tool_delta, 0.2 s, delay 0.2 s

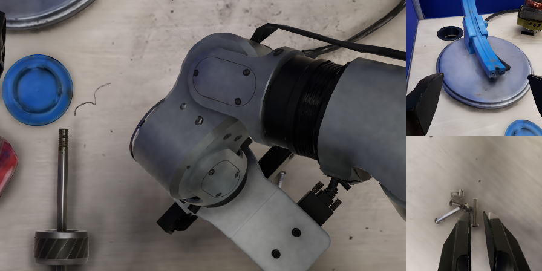R 12 675 -26, 27 92 -27, -71 1 -70, 10. L -221 602 124, 26 31 91, 96 -2 -26, 82. Camera 694, -4 100 5, 100 4 0

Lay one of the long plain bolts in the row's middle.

R497499507501500500499 L500500500500500500500
